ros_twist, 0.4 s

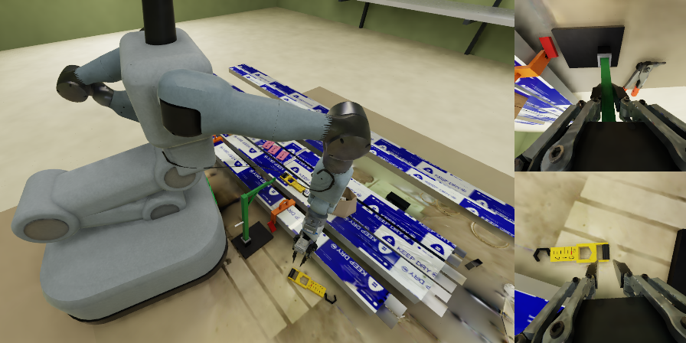R 263 -379 63, -36 -23 -90, -56 83 2, 28. L -46 456 136, -6 49 -87, -99 -13 0, 18. Camera -43 -671 973, 29 64 -71, 91 -41 0

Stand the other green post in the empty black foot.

right_twist: {linear: {x: -0.041, y: -0.013, z: -0.058}, angular: {x: 0.00, y: 0.00, z: -0.03}}
right_gripper: {position: 0.028}
left_twist: {linear: {x: 0.000, y: -0.003, z: 0.004}, angular: {x: -0.01, y: 0.00, z: -0.01}}
left_gripper: {position: 0.040}
